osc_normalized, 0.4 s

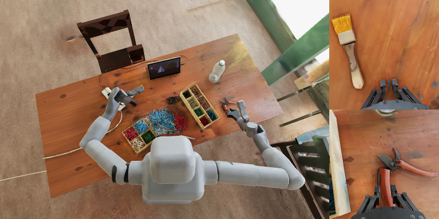R 408 -434 64, 72 20 -67, 28 -96 0, 22. L 490 246 17, 20 -24 -95, -78 -62 0, 13. Camera 17 36 1271, 31 -1 -95, -1 -100 0

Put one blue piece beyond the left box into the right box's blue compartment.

[0.000, 0.000, 0.000, 0.000, 0.000, 0.000, 0.37, 0.002, -0.005, -0.020, -0.003, 0.001, 0.004, 0.67]
